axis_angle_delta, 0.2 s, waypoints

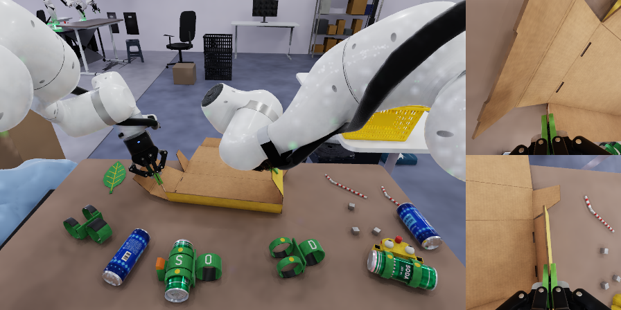R 551 -118 119, 31 -52 -79, -12 -85 51, 4. L 545 249 71, -16 -36 -92, 51 -83 24, 4. Camera -113 2 595, 84 1 -54, 2 -100 1

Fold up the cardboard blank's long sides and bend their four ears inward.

right position: -0.2 0.5 -1.1; rotation: 0.82 0.56 -0.10 0.9; gripper: 0.0
left position: 1.3 -0.6 -0.3; rotation: 0.31 0.73 -0.60 11.0; gripper: 0.0
